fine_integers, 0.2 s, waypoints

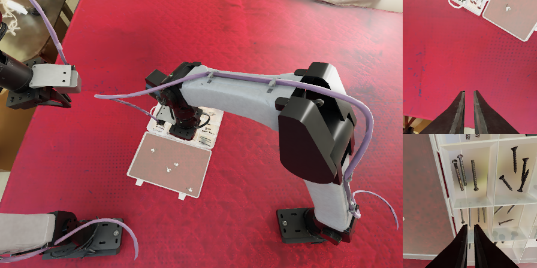R 278 32 44, 0 -1 -100, 91 -41 0, 7. L 306 327 199, 9 -20 -97, -99 -13 -6, 10. Camera 50 12 562, 40 -4 -92, -5 -100 2
27807,3194,4432,26295,17078,-88,733,30604,32715,19863,22745,-20024,3097,993

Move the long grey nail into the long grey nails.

27709,3085,3329,26244,17118,-125,700,30580,32705,19862,22766,-20015,3082,912
